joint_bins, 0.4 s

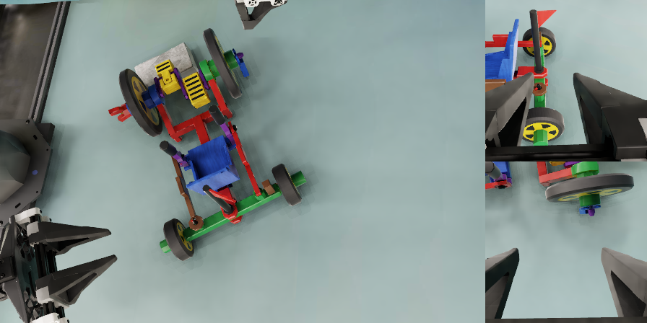R joints -29 11 -4 22 69 -54, 167 -25 217, -17 40 -90, 95 32 -3, 62. L joints -60 5 44 -95 -77 40, -155 141 168, 44 -86 -25, -89 -45 1, 29. Camera -244 -205 707, 34 29 -89, 10 -96 -27

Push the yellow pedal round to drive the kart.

done
